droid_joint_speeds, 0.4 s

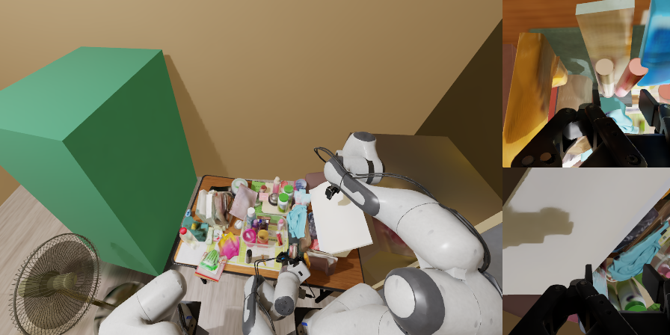R joints 35 -19 -38 -128 -13 113 -38, 468 -361 321, 0 0 -100, -64 76 0, 54. L joints 44 -68 -130 -128 -69 189 -31, 302 -212 37, 77 -24 -60, 25 97 -7, 45. Camera -102 -3 1123, 66 2 -75, 5 -100 2

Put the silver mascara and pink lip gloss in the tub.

[0.00, 0.00, 0.00, 0.00, 0.00, 0.00, 0.00, 0.39, 0.08, -0.02, -0.04, 0.05, 0.03, 0.04, 0.01, 0.48]
